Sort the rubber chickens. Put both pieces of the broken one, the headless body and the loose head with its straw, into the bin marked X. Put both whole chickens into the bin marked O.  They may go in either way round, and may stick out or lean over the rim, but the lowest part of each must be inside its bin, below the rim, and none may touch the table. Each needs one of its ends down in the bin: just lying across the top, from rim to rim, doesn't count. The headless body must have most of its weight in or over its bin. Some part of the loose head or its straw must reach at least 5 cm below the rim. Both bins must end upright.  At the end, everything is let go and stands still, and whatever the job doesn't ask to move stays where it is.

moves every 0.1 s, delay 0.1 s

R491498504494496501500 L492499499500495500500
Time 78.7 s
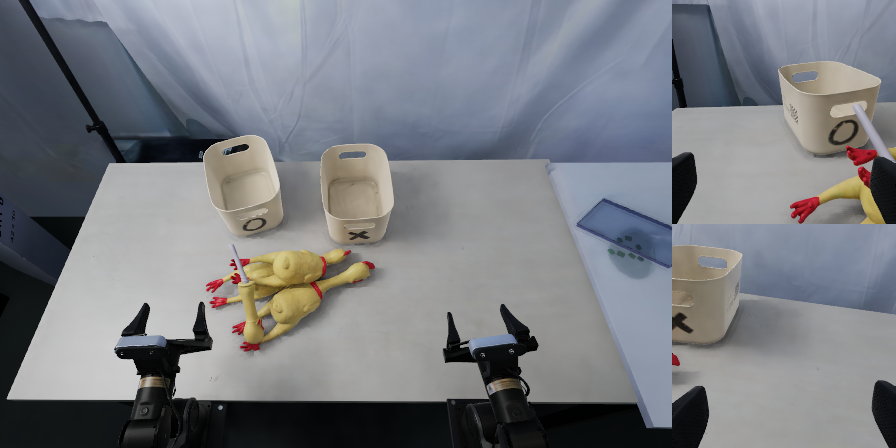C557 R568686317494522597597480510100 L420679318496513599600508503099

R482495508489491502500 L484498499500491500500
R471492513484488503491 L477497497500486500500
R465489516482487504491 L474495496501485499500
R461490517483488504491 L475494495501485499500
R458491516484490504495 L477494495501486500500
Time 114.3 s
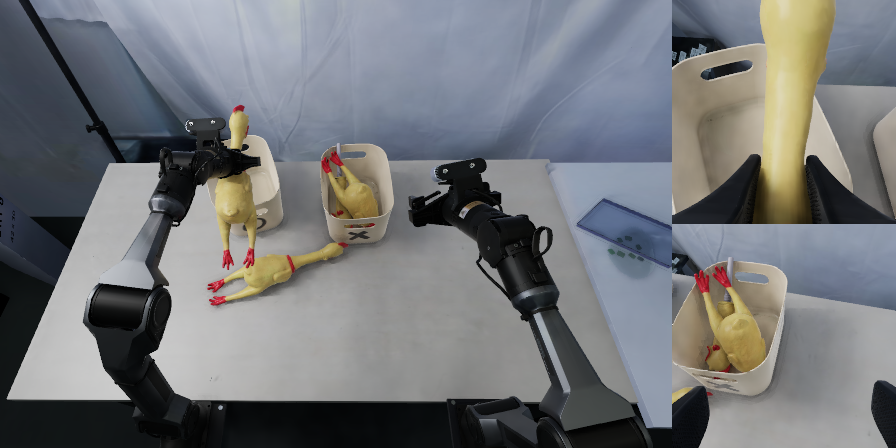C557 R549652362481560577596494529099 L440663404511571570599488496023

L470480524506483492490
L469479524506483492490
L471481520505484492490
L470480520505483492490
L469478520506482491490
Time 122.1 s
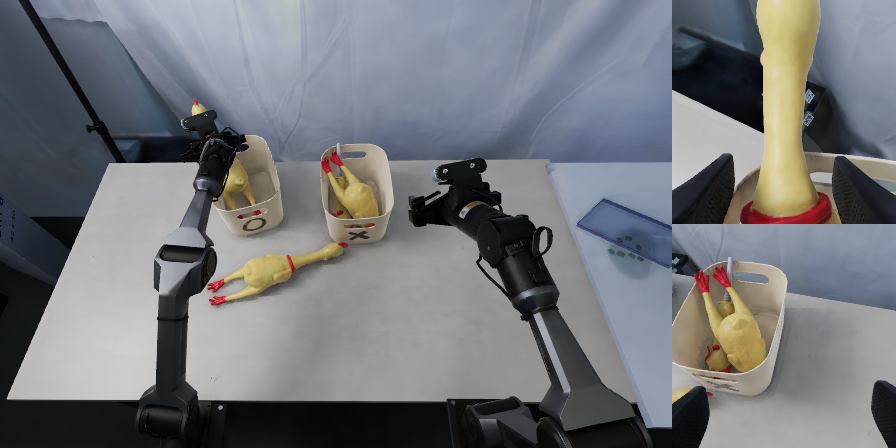C557 R549652362481560577596494529099 L416688437466563570591501542055

L525447461502503500500
L528456462499507501500
L528471463496511502500
L525486468493512503500
L526498468491515503500
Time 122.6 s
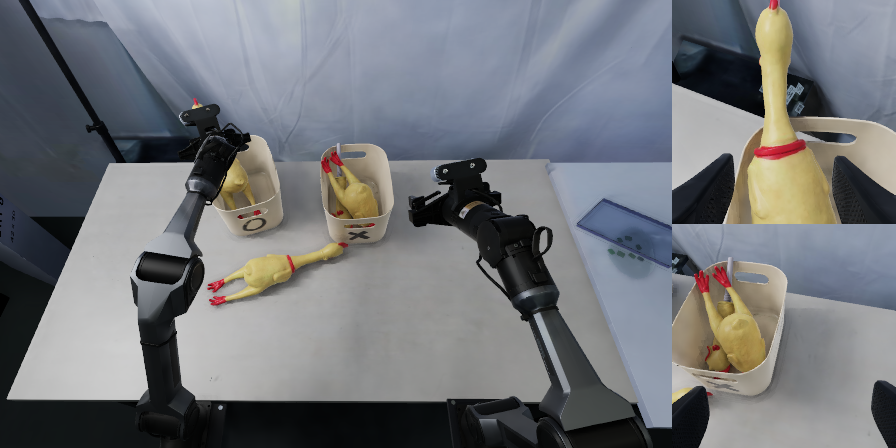C557 R549652362481560577596494529099 L425671422471564571594504535055

L529502468490518503500
L522502477493514502500
L524503479493516502500
L527505477492518502500
L531509472490521503500
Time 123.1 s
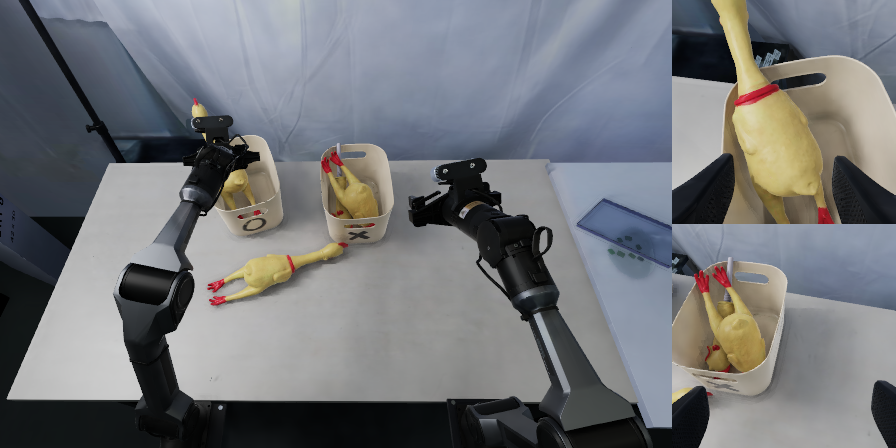C557 R549652362481560577596494529099 L435673409483573566599513511055

L533511470490522503500
L532513470490523503500
L530515469490523503500
L529516469490523503500
L529517469490523503500
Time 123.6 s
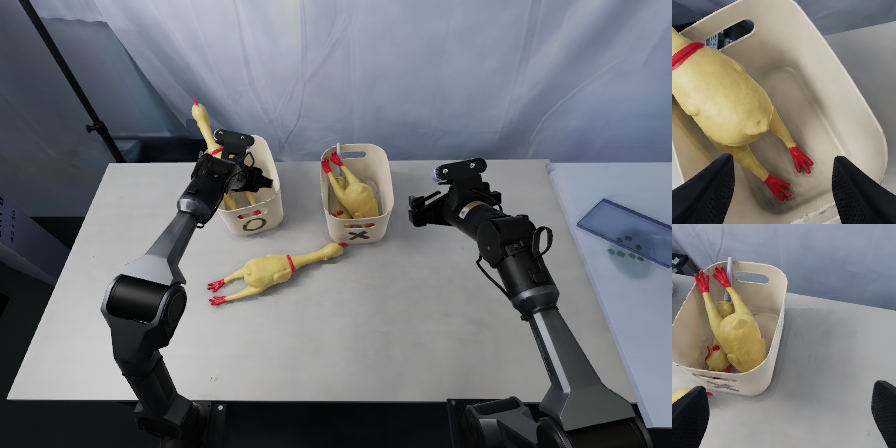C557 R549652362481560577596494529099 L446678395499582557596517477055

L528519469489523503505
L527520469489522502505
L527522469489522502500
L527522469490523502500
L526523469490523502500
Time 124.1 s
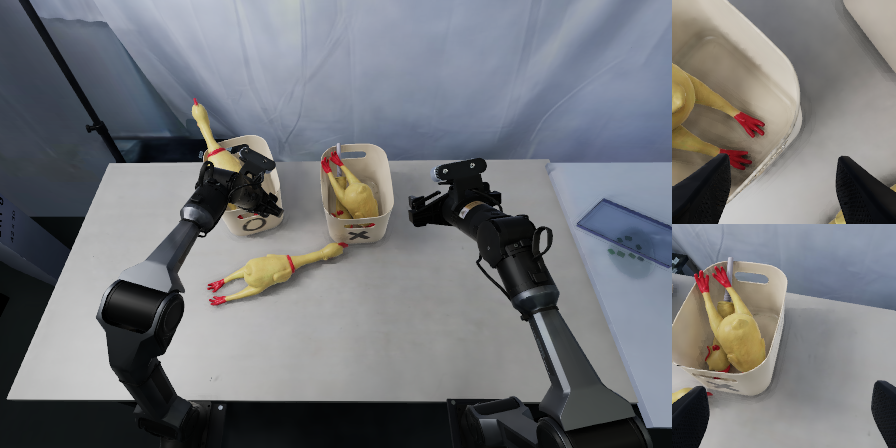C557 R549652362481560577596494529099 L455686384510589543584516448059

L525524469490523501500
L524526470490523501500
L523527471489523501500
L521528473490521501500
L518527475490518501500
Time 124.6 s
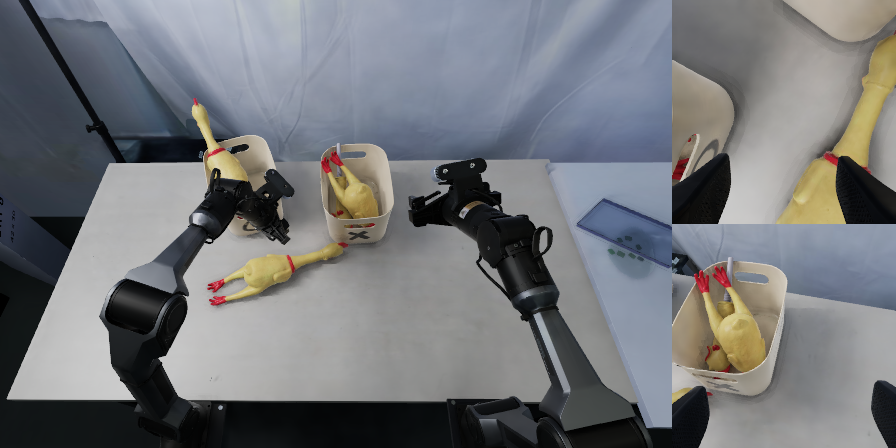C557 R549652362481560577596494529099 L464695371520595525560508420059

L515524479491515501500
L510517485494510500500
L509514487495508500500
L508513488495507500500
L508513488495507500500
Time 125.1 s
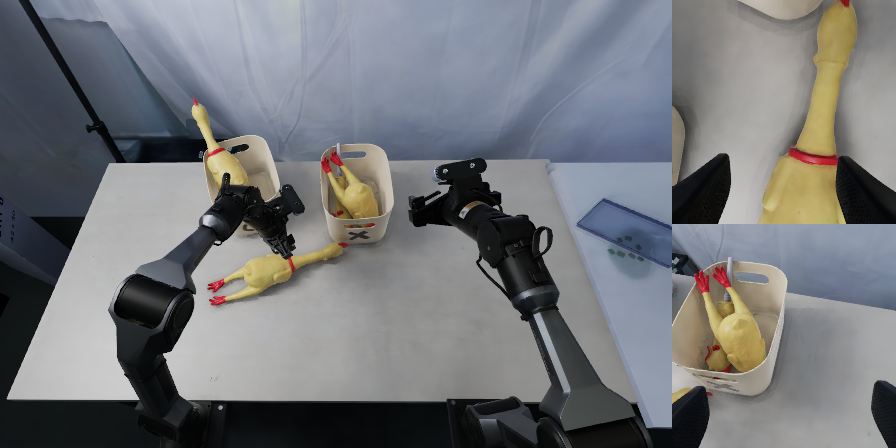C557 R549652362481560577596494529099 L467700366521596516547504412059

L507513489495506499500
L506512489495505499500
L506512489495505499500
L506511489495505500500
L506511490495504500500
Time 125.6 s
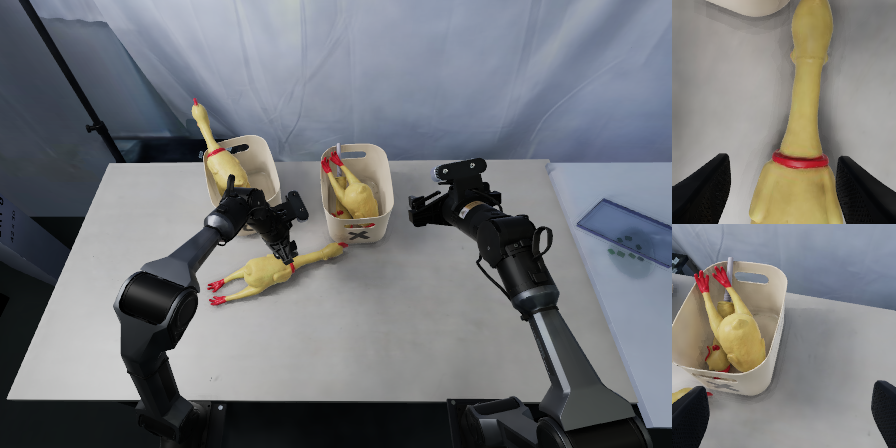C557 R549652362481560577596494529099 L469704363522597510538501408059

L504509492496503500500
L503506494497501499500
L503504495
L502503495
L502503495
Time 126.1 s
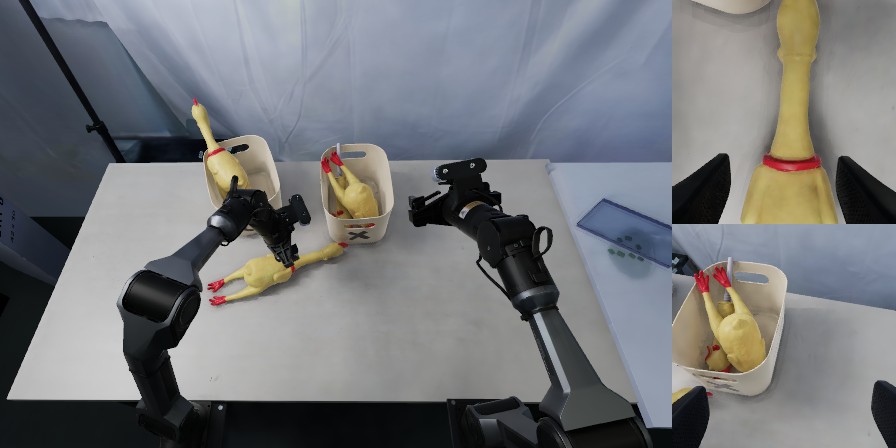C557 R549652362481560577596494529099 L469705362522597508536499407059

L502504495
L502503496
L501502498
hold
hold
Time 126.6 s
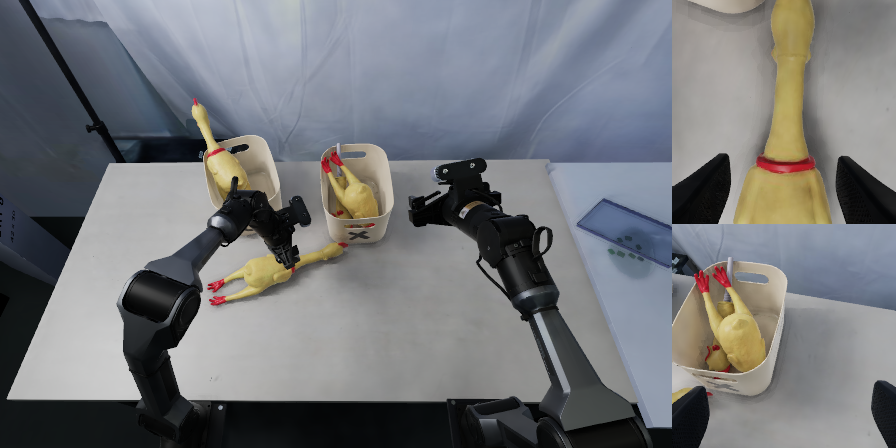C557 R549652362481560577596494529099 L470705361523597506536498407059

hold
L503514501
L507527502
L510537504500501500500
L512540507
L510532508
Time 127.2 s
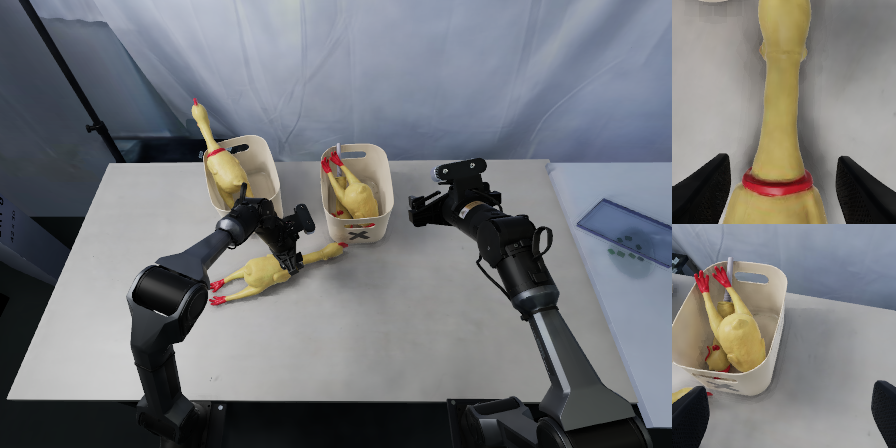C557 R549652362481560577596494529099 L472716361522597503535495407059

L508524507
L505515507
L504509506
L503504505503500500460
L502501504502500500460
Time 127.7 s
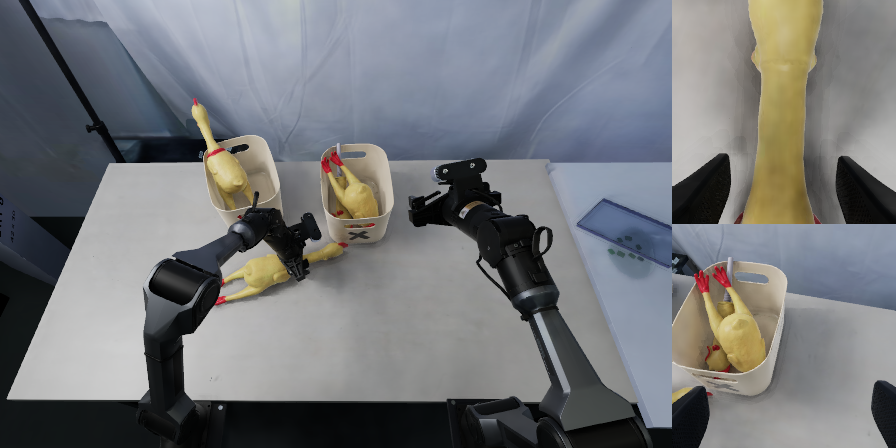C557 R549652362481560577596494529099 L474724362523597504535496406045

L501500504502500500460
L500500503502500500472
L500499503502500500477
L500499503502500500477
L500499503501500500478
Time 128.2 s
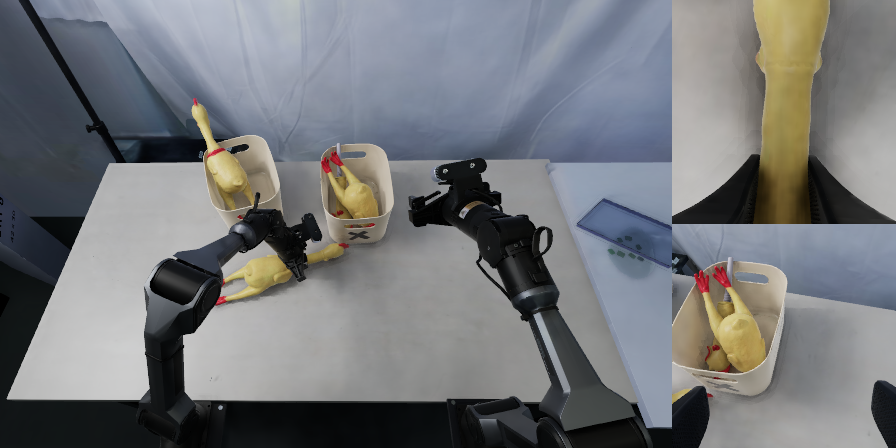C557 R549652362481560577596494529099 L475724362523597504535496406023

L500483504
L501467504
L498447497502500499490
L495431489502499499490
L489425485504496498490
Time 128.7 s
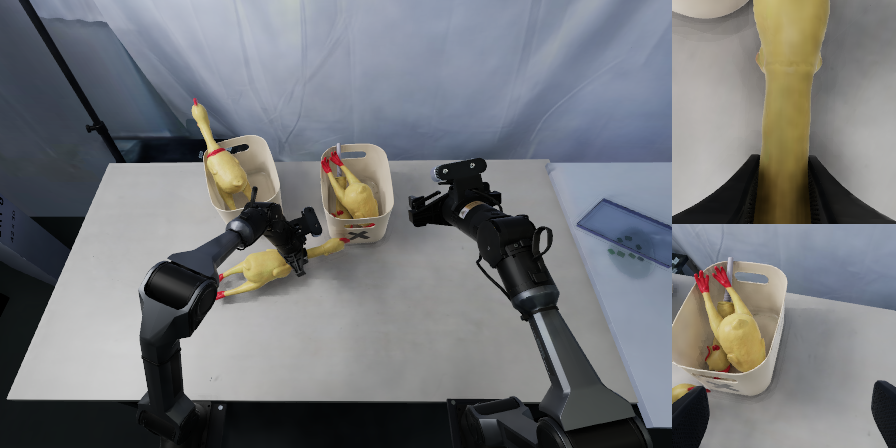C557 R549652362481560577596494529099 L475712361524597506534498406023

L485425484505493497490
L480427494508487495490
L475430503509482494490
L473438516510479493490
L474442524511478492490
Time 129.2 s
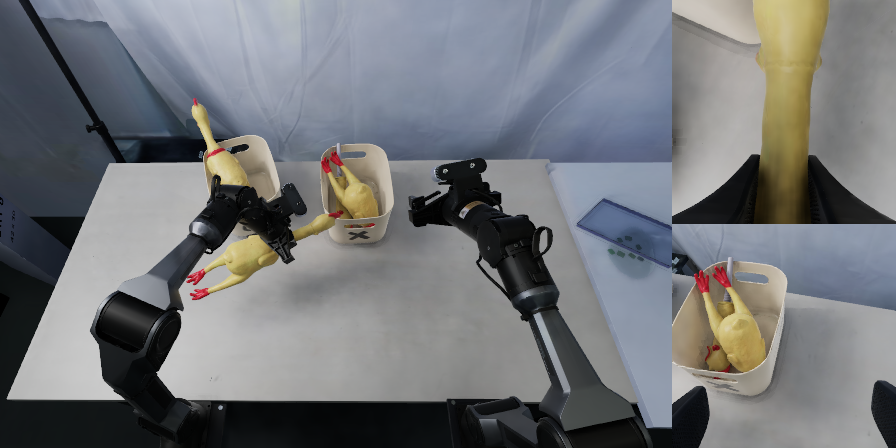C557 R549652362481560577596494529099 L470684360528594520549504413023

L475447530512478492490
L476449533512477492490
L476451537513477492490
L475451540513477492490
L475453542514477491490
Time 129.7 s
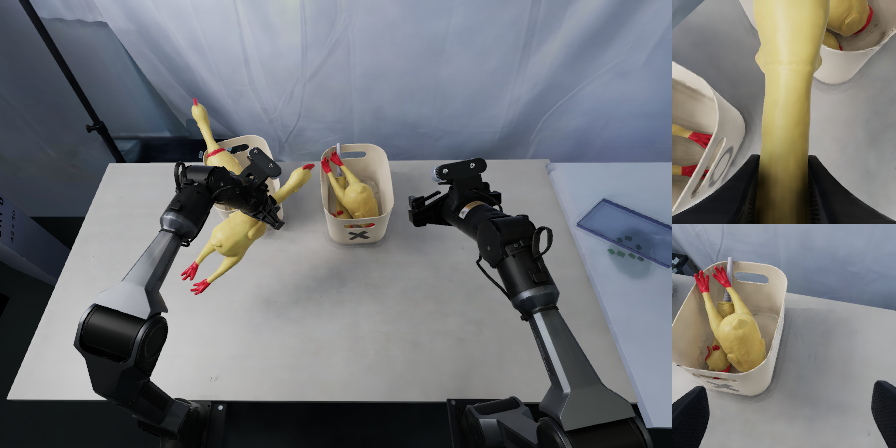C557 R549652362481560577596494529099 L462667373528586542573510432023

L474456543513477491490
L474459544513477491490
L473460544513477491490
L472460543514477490490
L472460543515477490490
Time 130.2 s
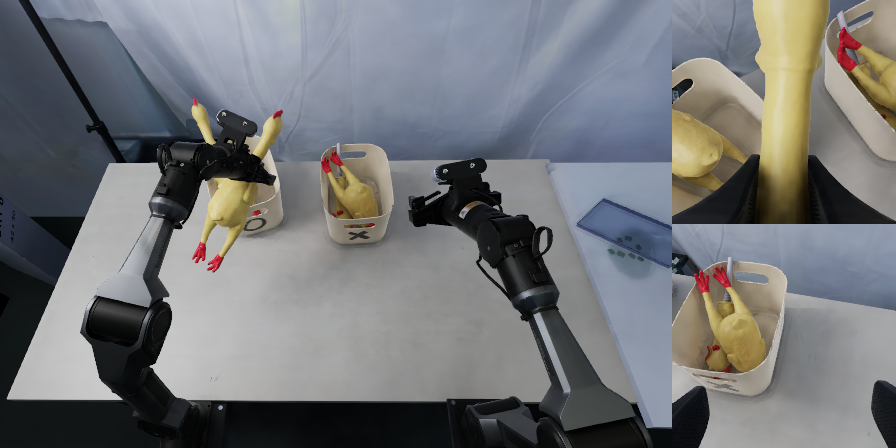C557 R549652362481560577596494529099 L456655390522576561589510456023

L471460542515478490490
L471459541515478490490
L469459539516478490490
L469460538517478490490
L469460535517479489490
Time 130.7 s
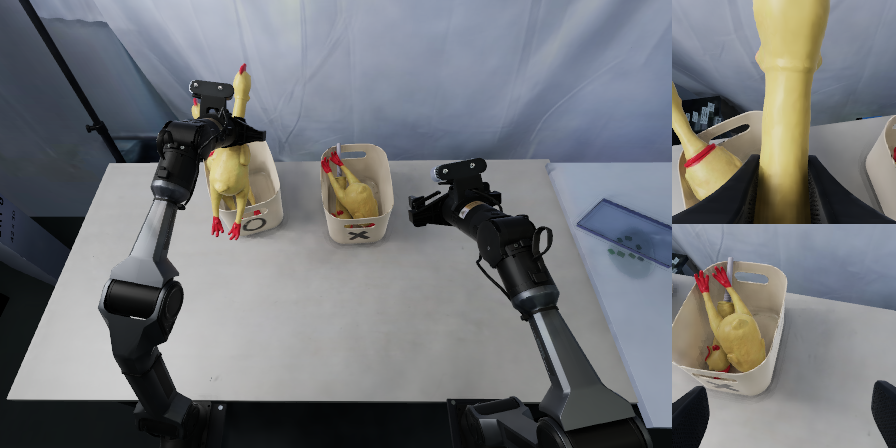C557 R549652362481560577596494529099 L447643408510562578599503485023

L469461534518480489490
L468462531518480489490
L468462528519480489490
L476471517514486493490
L484478507509492496490
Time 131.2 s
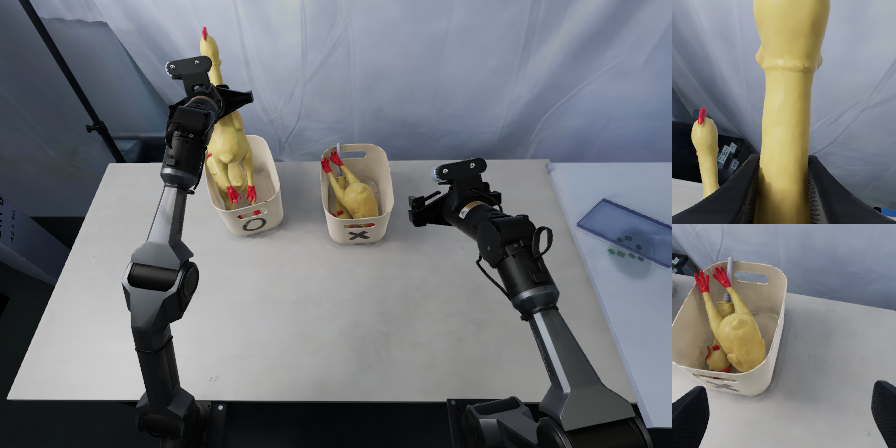C557 R549652362481560577596494529099 L437632424494544590599488513023

L490483501506497499490
L492485499505498499490
L492486499504498500490
L492486498504498500490
L493486498504499500490
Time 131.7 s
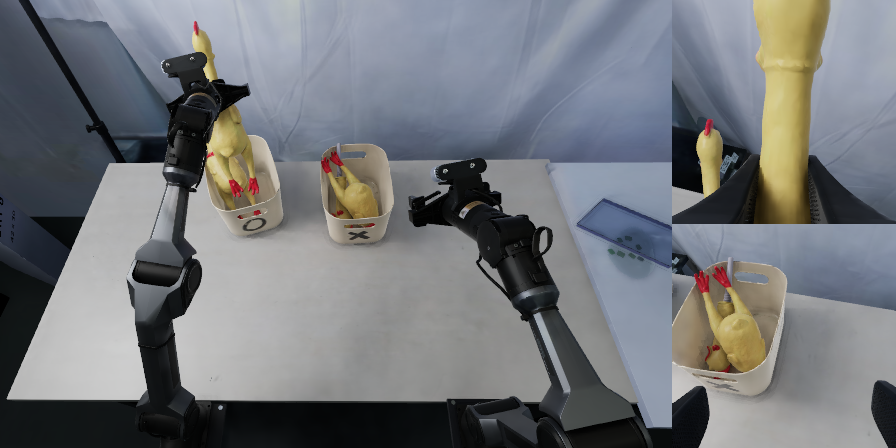C557 R549652362481560577596494529099 L436631424492542591598488514023

L496490498
L498493498
L500496499
hold
hold
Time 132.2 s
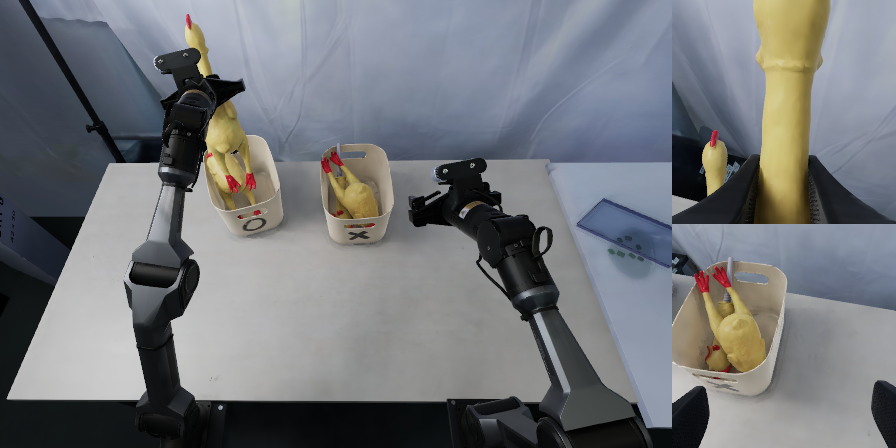C557 R549652362481560577596494529099 L435628424492539592598487514023

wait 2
L503515506498498502490
L506528513497497504490
L507533515496496504490
L512542517495497505490
L514545517494497505490
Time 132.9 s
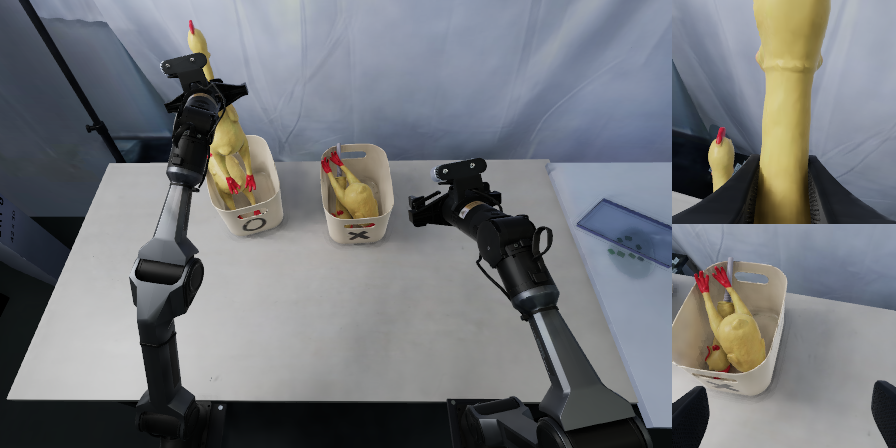C557 R549652362481560577596494529099 L434634427486540590598491519023

L514544516495497506490
L511532511496498504490
L510531510497498504490
L511534510496498505490
L512540512496498506490
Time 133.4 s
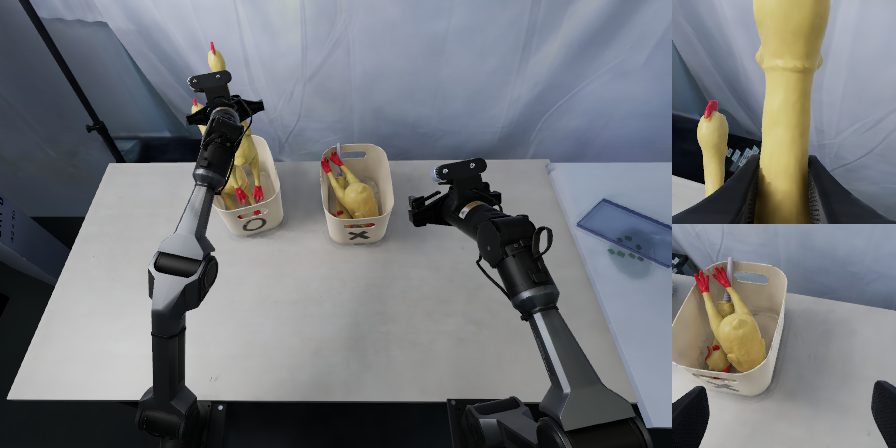C557 R549652362481560577596494529099 L438649432480544587597499523023

L511534509496499505490
L511534508496499505490
L511536507496499506490
L511538507496499507490
L511534506496499506490
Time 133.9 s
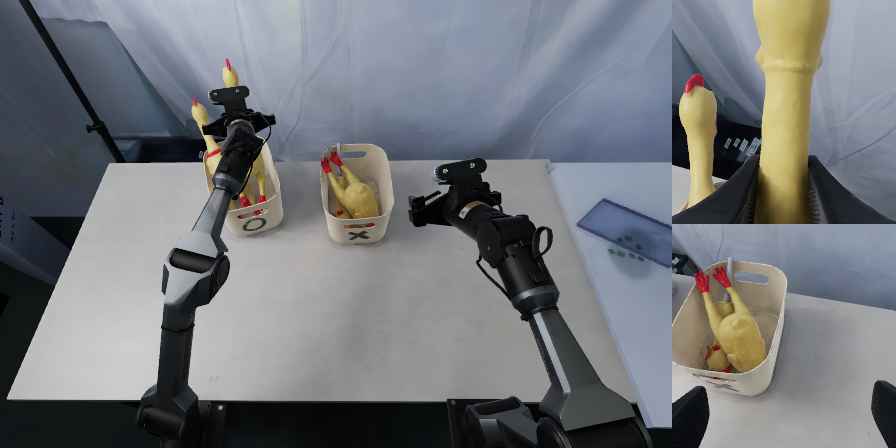C557 R549652362481560577596494529099 L441664436474547584596508525022

L510530504496499505490
L508531504496499503490
L506533503495498503490
L505534502495498502490
L504534501494498501490
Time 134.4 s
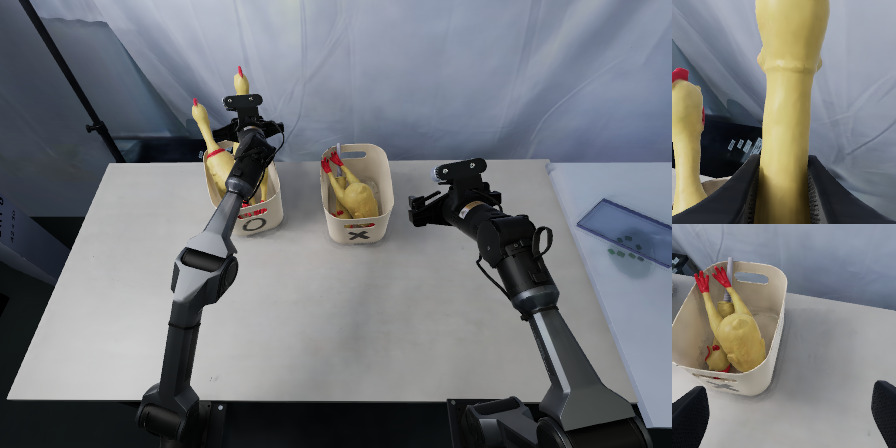C557 R549652362481560577596494529099 L444669438472545585596515524022

L503533501494498501490
L503533501494498501490
L501530500495498502490
L499522499496498502490
L500515499497498502490
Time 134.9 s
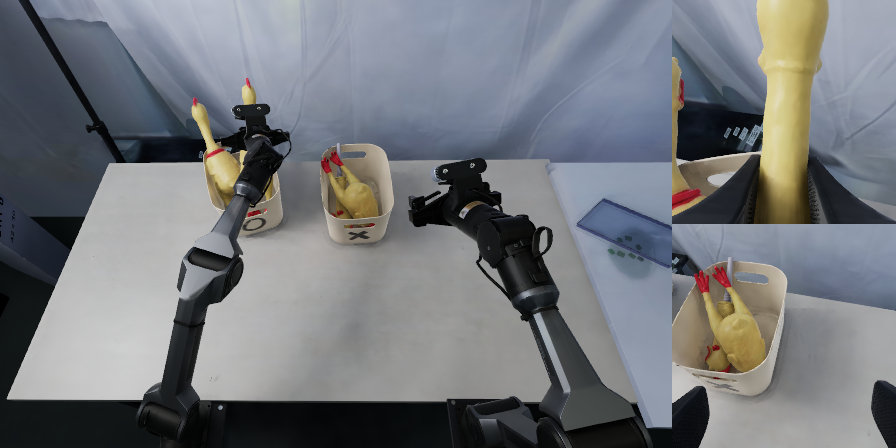C557 R549652362481560577596494529099 L445677438471549583596516524022

L501510499498499502534
L500508498498499502534
L500505498498499502526
L501505498498499501507
L501506497
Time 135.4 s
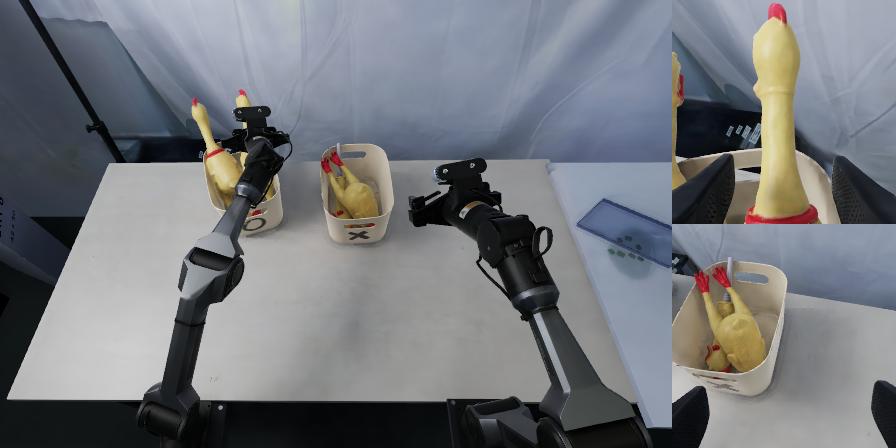C557 R549652362481560577596494529099 L445678439470548582595517525055

L500508498
L500508498
L500506499
L501505499
L501503500
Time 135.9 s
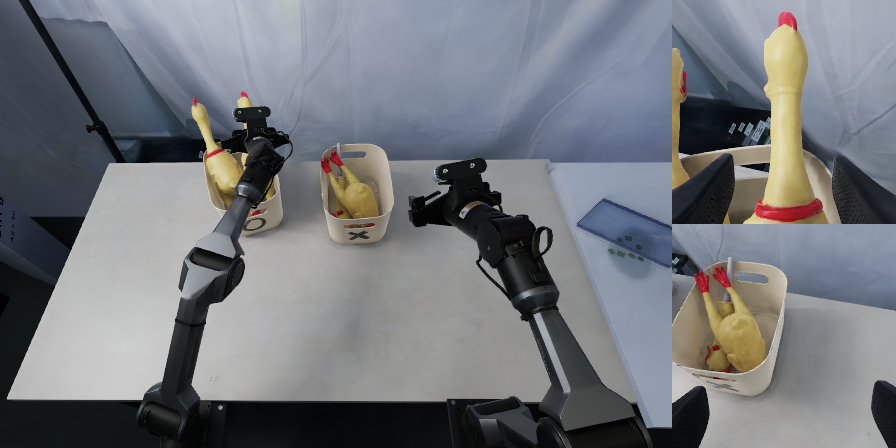C557 R549652362481560577596494529099 L445680438469549581595518525055

hold
hold
hold
L500497500
L500498500
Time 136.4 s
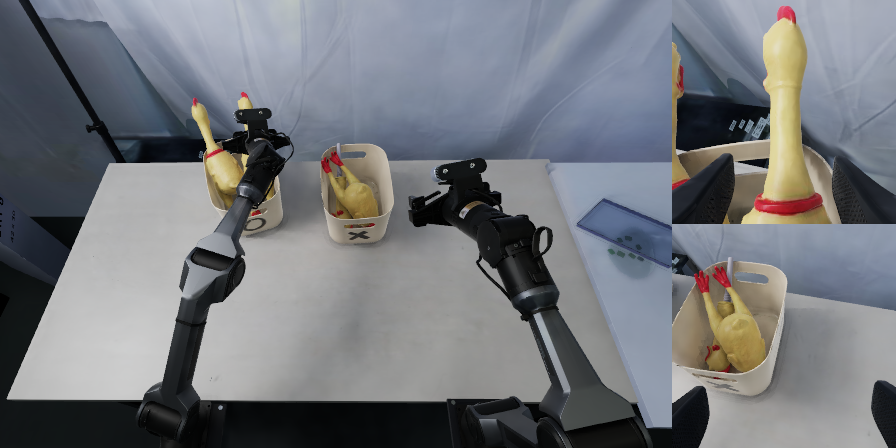C557 R549652362481560577596494529099 L445681438469550581595519525055

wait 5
L504489489
L509478478
L515464465502500500506
L519455458503501499506
L516452453502501499531
L509453451502500499528
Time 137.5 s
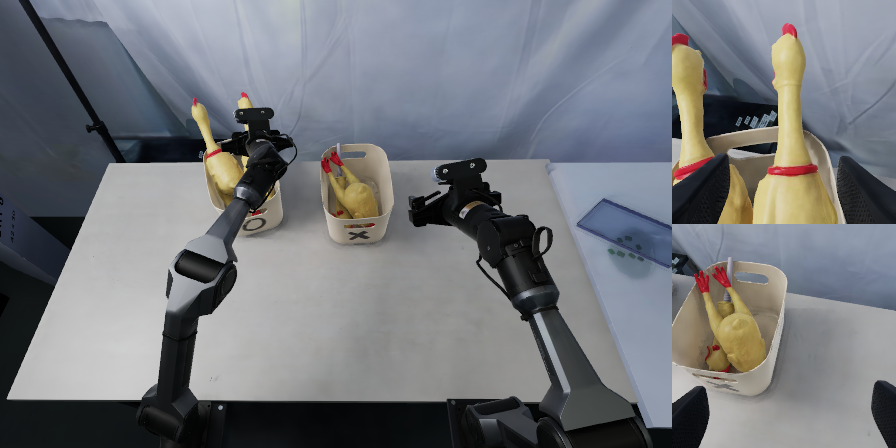C557 R549652362481560577596494529099 L450668424470550581595519524073

L493457453500498500526
L481459457500498500513
L483475473499498501506
L488490487
L493502496
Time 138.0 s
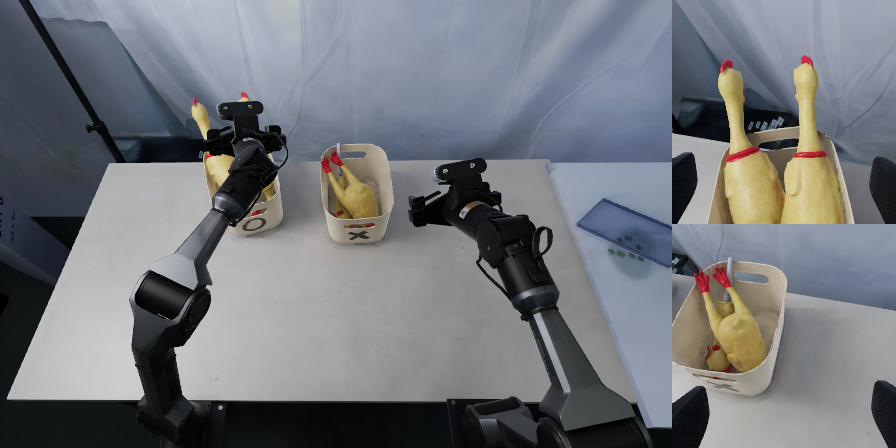C557 R549652362481560577596494529099 L448650410470547583595518524098

L495508499
L495506499
L495505500
L496504500
L497503500
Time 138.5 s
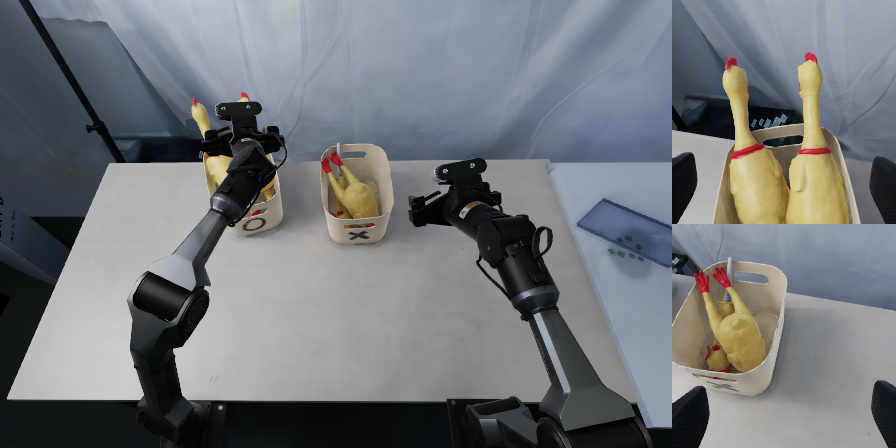C557 R549652362481560577596494529099 L447652409469549582595519525098

L499503500
L500502501
hold
hold
hold
hold
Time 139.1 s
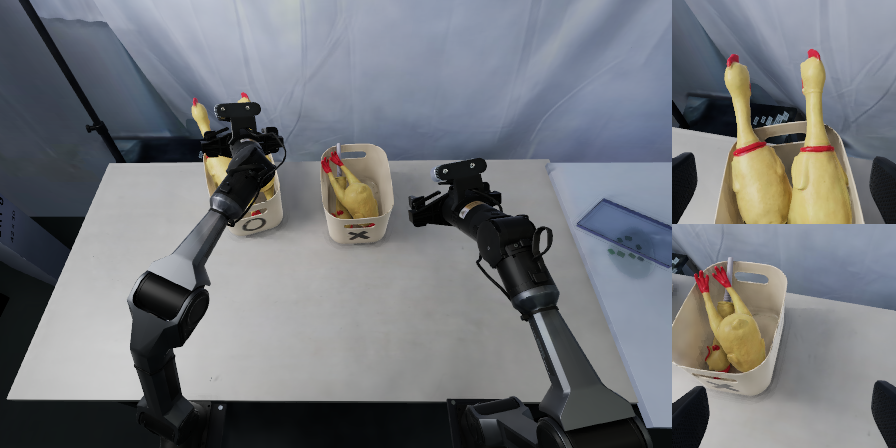C557 R549652362481560577596494529099 L447652409469549581595519525098

hold
hold
hold
hold
hold
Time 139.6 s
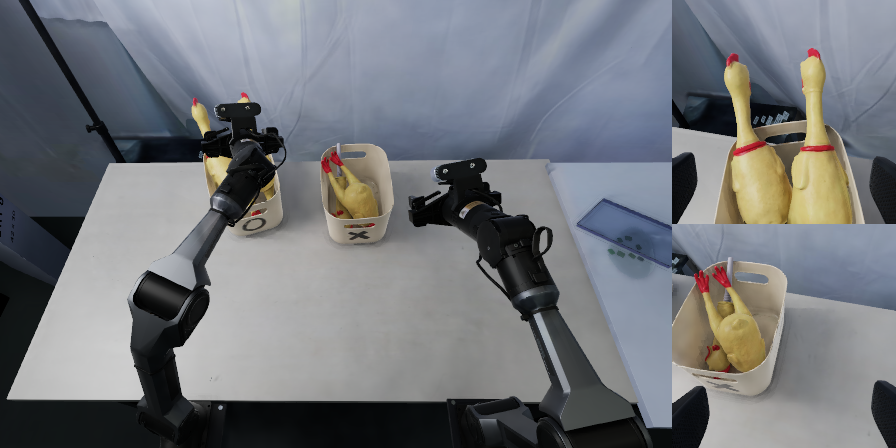C557 R549652362481560577596494529099 L447653409469549581595519525098

hold
hold
hold
hold
hold
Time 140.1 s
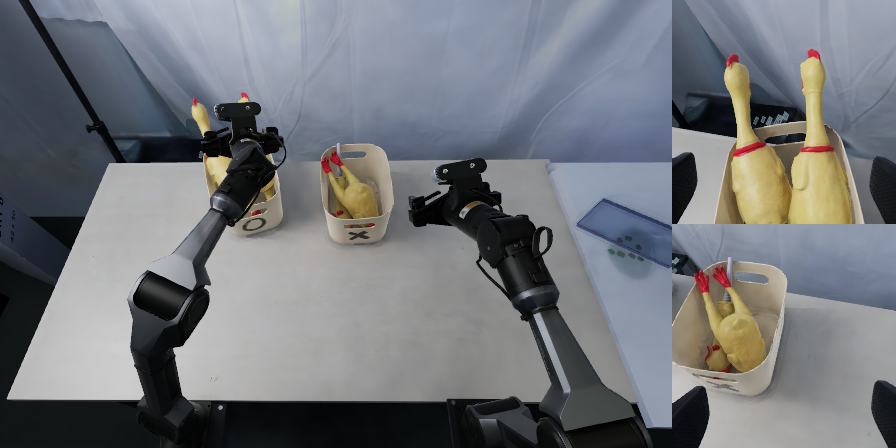C557 R549652362481560577596494529099 L447652409469549581595519525098

hold
hold
hold
hold
hold
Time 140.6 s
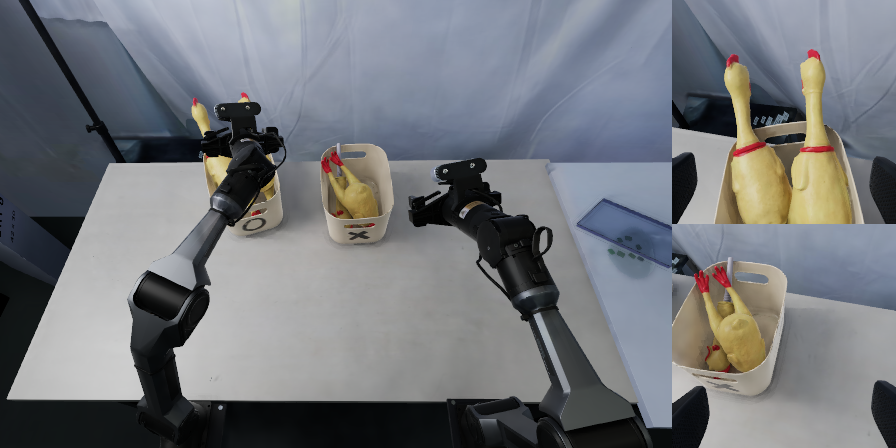C557 R549652362481560577596494529099 L447652409469549581595519525098

done
